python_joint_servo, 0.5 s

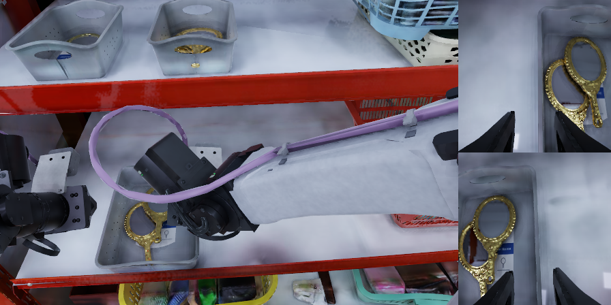R joints 59 94 56 -17 27 46, 270 72 132, 66 20 -73, 13 -98 -15, 30. L joints 20 51 26 -26 14 6, 251 279 132, 67 -1 -74, 11 -99 11, 29. Camera -81 -11 566, 74 5 -67, 5 -100 -3
right.servo_j([1.034, 1.645, 0.976, -0.289, 0.477, 0.804])
right.gripper.move(0.030)
left.servo_j([0.348, 0.886, 0.458, -0.448, 0.243, 0.109])
left.gripper.move(0.029)

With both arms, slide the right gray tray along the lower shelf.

right.servo_j([1.038, 1.628, 0.969, -0.316, 0.495, 0.823])
left.servo_j([0.358, 0.879, 0.477, -0.511, 0.272, 0.126])
left.gripper.move(0.030)
